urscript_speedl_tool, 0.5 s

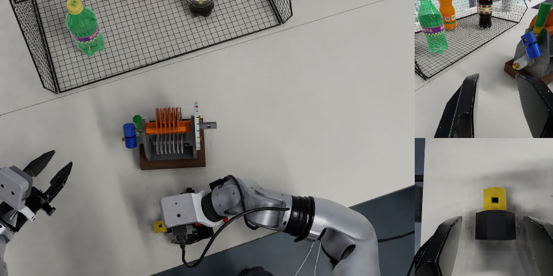R -64 895 130, -69 71 -17, -23 1 97, 55. L -250 792 220, 53 20 82, 84 0 -54, 33. Camera 917, 0 95 31, 100 0 0

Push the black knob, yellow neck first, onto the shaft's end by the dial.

speedl(in_tool([0.000, 0.001, 0.014, -0.01, 0.00, 0.00]), a=5) # right
rq_move(214) # right
speedl(in_tool([0.000, 0.000, 0.000, 0.00, 0.00, 0.00]), a=5) # left
rq_move(153) # left
